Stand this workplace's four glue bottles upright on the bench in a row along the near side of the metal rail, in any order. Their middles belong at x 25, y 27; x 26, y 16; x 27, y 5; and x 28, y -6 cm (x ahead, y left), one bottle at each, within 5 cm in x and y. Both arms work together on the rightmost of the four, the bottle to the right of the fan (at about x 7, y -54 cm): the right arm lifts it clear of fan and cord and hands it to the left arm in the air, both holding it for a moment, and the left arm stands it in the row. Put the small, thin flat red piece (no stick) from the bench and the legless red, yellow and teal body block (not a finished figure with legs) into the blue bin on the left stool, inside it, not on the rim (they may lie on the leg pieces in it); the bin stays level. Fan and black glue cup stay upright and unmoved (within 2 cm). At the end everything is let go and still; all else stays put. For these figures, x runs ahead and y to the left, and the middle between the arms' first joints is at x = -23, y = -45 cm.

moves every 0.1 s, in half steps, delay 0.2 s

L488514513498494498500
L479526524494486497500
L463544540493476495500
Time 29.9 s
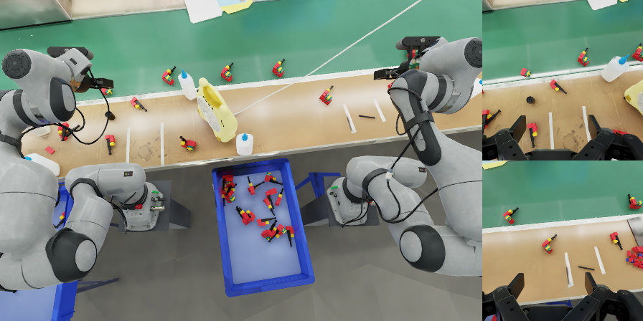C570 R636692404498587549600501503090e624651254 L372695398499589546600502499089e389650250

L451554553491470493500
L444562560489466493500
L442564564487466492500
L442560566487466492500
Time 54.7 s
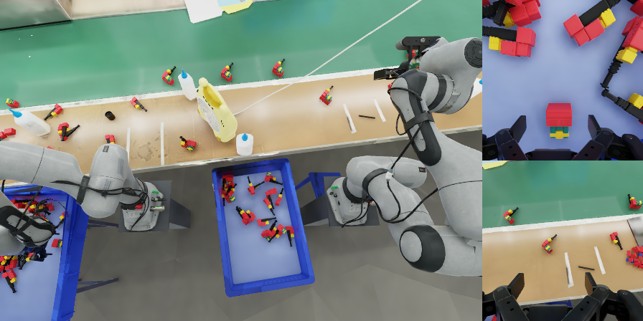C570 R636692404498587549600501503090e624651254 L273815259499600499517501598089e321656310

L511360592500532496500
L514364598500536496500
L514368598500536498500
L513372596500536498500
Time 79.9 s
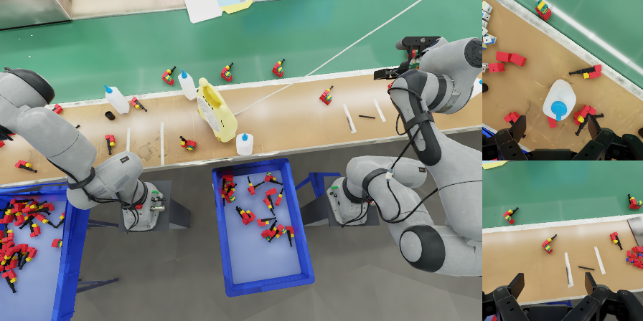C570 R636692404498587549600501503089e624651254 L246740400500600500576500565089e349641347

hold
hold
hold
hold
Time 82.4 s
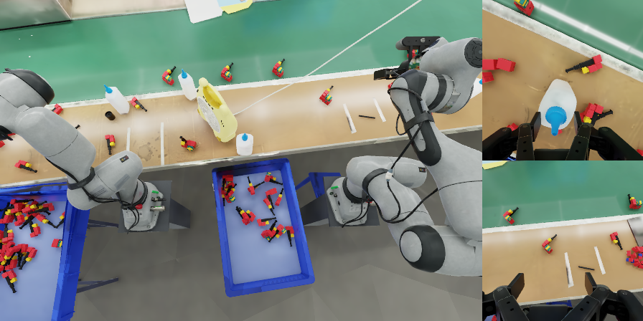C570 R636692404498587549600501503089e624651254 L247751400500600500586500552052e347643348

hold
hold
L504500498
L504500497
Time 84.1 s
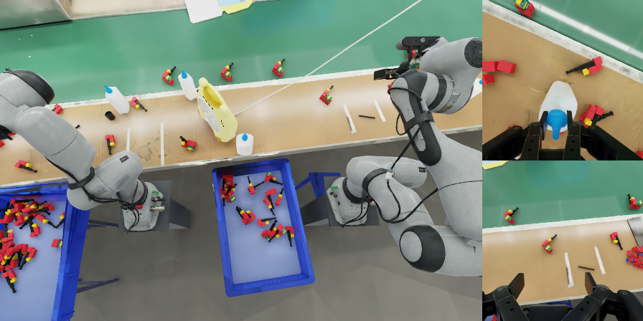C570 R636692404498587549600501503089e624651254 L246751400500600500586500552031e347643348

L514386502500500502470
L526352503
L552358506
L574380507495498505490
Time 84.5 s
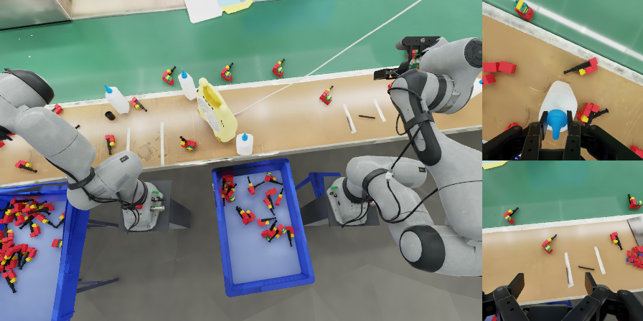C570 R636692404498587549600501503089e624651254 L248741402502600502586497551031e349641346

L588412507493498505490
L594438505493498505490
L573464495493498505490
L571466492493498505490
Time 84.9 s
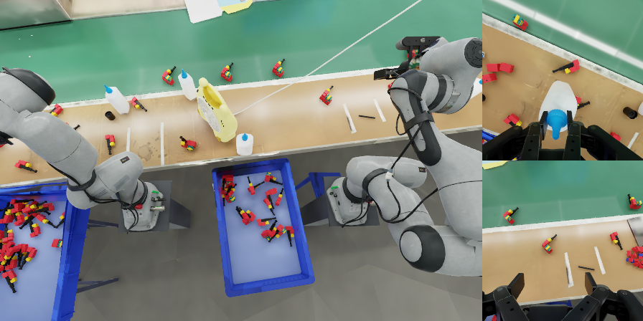C570 R636692404498587549600501503089e624651254 L258725407503600503586496551031e356635341

L573462493493496507490
L559466491493496507490
L569458496495498507490
L575454497495498507490
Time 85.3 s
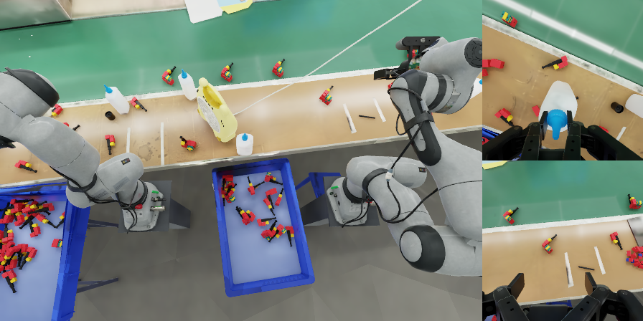C570 R636692404498587549600501503089e624651254 L268721409503600502586496551031e361631337

L563460494495498507490
L569458496495498507490
L573456497495498507490
L559462495495498507490
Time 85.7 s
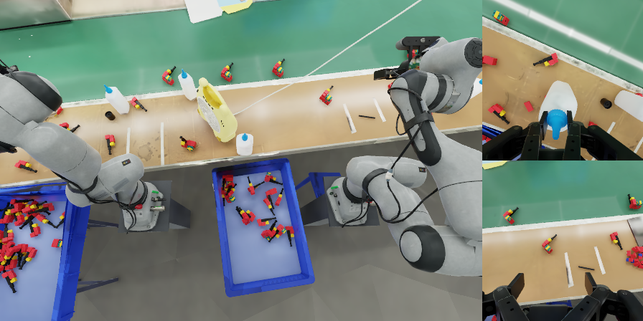C570 R636692404498587549600501503089e624651254 L278716411503600502586496551031e366628333

L565458498495498507490
L571456498495498509490
L557462495495498509490
L565460498495498509490
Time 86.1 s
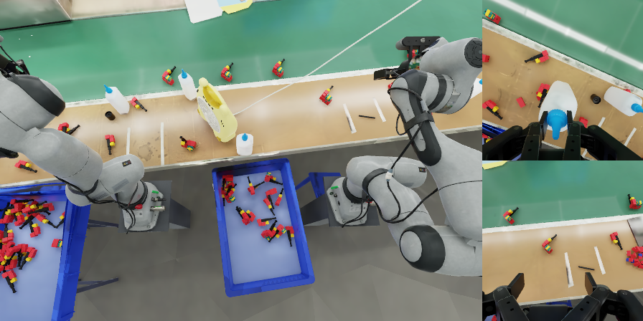C570 R636692404498587549600501503089e624651254 L288711413504600502586496551031e370626329

L569456498497498510490
L555464495497496510490
L561460495497498510490
L565456496497498510490
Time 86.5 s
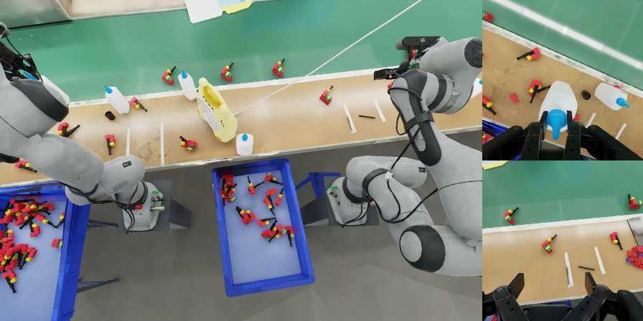C570 R636692404498587549600501503089e624651254 L298706416504600501586496551031e373625325

L553462494495498509490
L559460497497496510490
L563458499497496512490
L551464496497496512490
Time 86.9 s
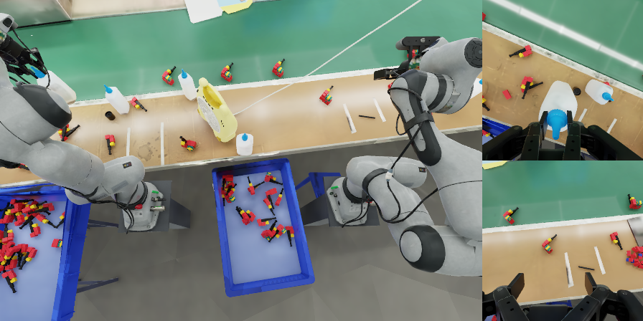C570 R636692404498587549600501503089e624651254 L307701418505600501586495551031e376624322

L557460499497498512490
L563458499497498510490
L549464496497496510490
L555460499497496512490
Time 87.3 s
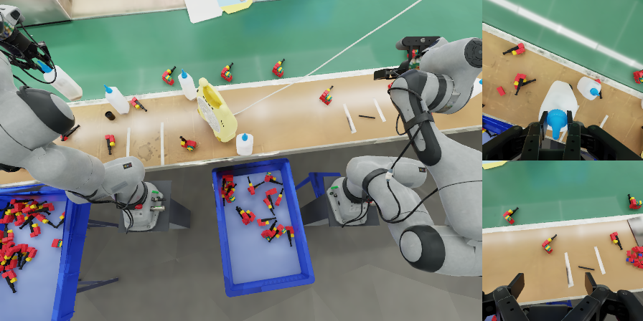C570 R636692404498587549600501503089e624651254 L317697421505600501586495550031e379623319

L558456503499496512490
L546462500499496512490
L552458502499496512490
L556454505499496512490
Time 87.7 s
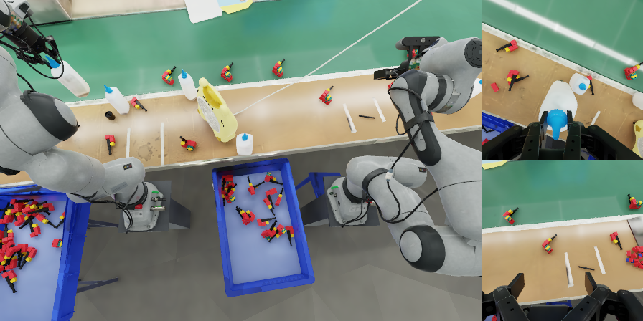C570 R636692404498587549600501503089e624651254 L328692423505600500586496550031e381623317

L542460503499496512490
L549458508499496510490
L557460509499496510490
L541466507499496510490
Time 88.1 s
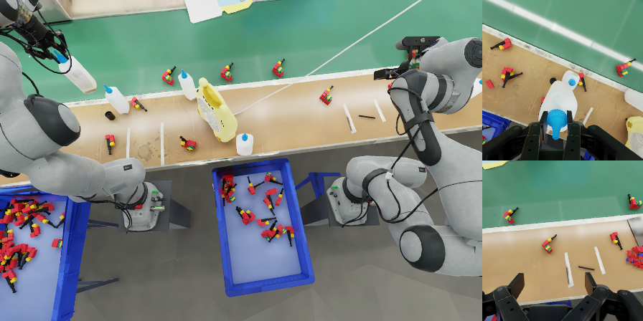C570 R636692404498587549600501503089e624651254 L337688424504600500586496550031e383623315

L553472510499496510490
L561476513501494510490
L571488515501494508490
L578498518501494508490
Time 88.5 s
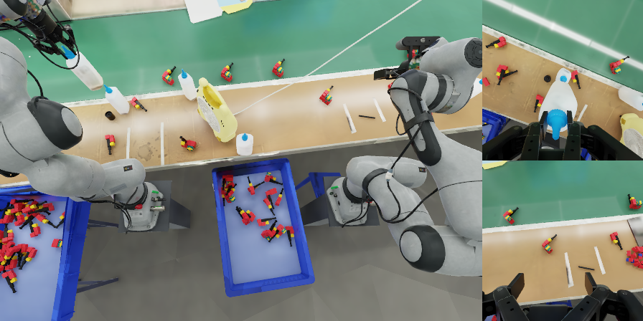C570 R636692404498587549600501503089e624651254 L346686427504600499586497550031e384623315

L579518516501496508490
L575534513501496506490
L567552514503496506490
L559564515505494507490
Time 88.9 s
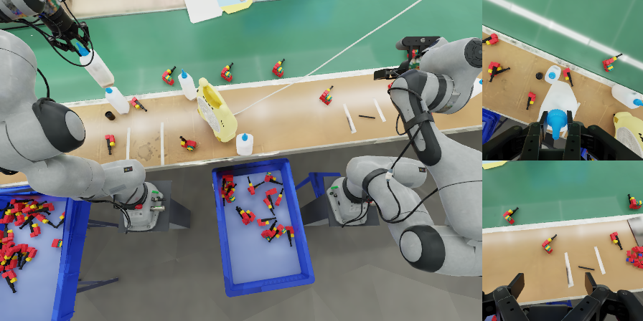C570 R636692404498587549600501503089e624651254 L359687429502600498587499550031e385623315

L551572514505494505490
L547576514505494505490
L543580513506494503490
L542582515506494503490
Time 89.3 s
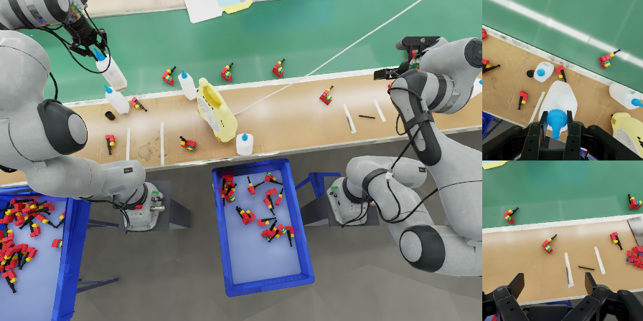C570 R636692404498587549600501503089e624651254 L368698431501600497587500550031e386623315

L544582515506496503490
L544584517506496503490
L546584520506496503490
L546584522506494503490
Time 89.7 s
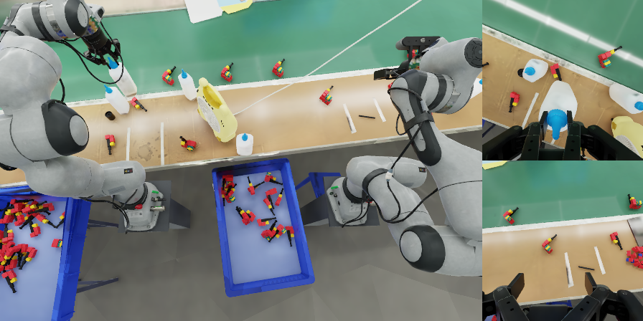C570 R636692404498587549600501503089e624651254 L374711432501600497586501550031e387623316

L546584522506494503490
L544586521506496501490
L538588519504496500490
L530590518
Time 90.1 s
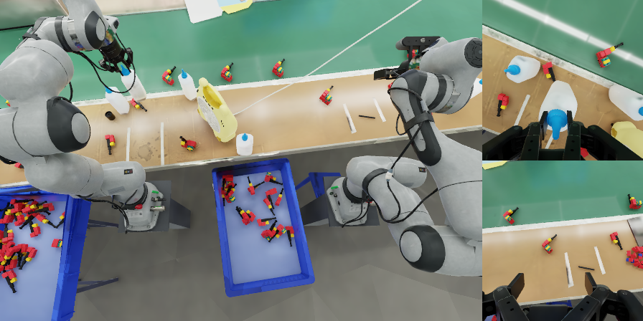C570 R636692404498587549600501503089e624651254 L381724434500600498586501551031e387623320

L520586515504496502490
L512576514506496503490
L509564511506496503490
L505540511506498503490
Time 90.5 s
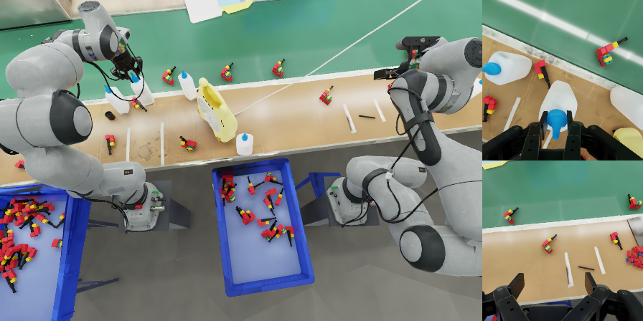C570 R636692404498587549600501503089e624651254 L384738435501600497586501551031e387624325

L505530509506498503490
L505524511506498503490
L505524511506498503490
L505522509506498503490
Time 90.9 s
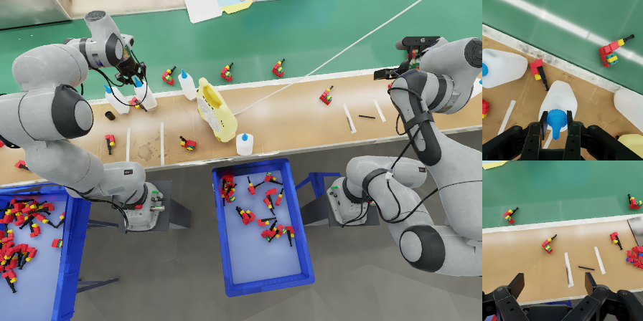C570 R636692404498587549600501503089e624651254 L384744435501600497586500551031e386625329

L505522509506498503490
L505520509506498503490
L505520511506498503490
L505520511506498503490
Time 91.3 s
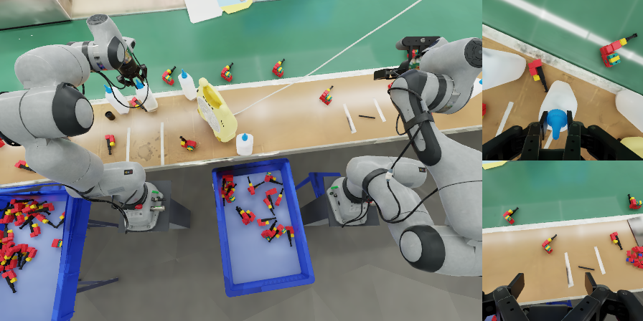C570 R636692404498587549600501503089e624651254 L384747435502600497586500551031e386625330

L503514510505498505490
L503508508505498505490
L503504508505498505490
L503500508505498505490
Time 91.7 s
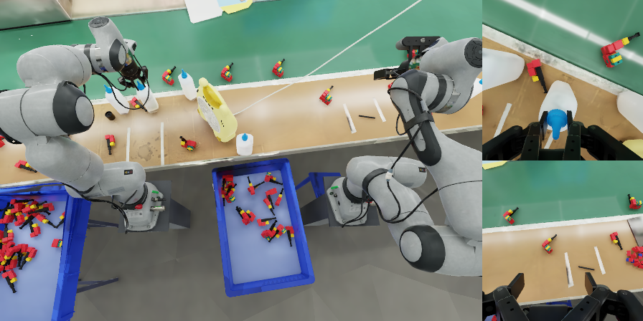C570 R636692404498587549600501503089e624651254 L384750435502600497586500552031e386625331

L503500508505498505490
L503500508505498505490
L503500506
hold
